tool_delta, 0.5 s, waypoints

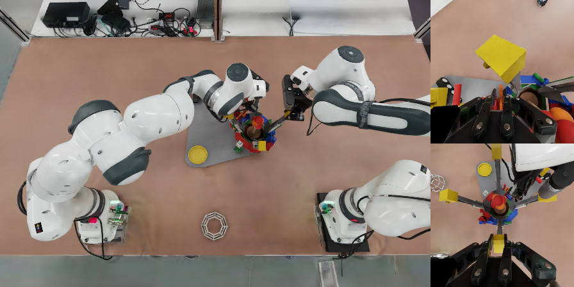R 294 815 425, -18 98 0, 1 1 100, 26. L 142 920 520, 22 95 21, 70 -1 -71, 18. Camera 1058, 0 94 34, 100 0 0

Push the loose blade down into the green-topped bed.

R499502500499500500474 L507500497500503500499
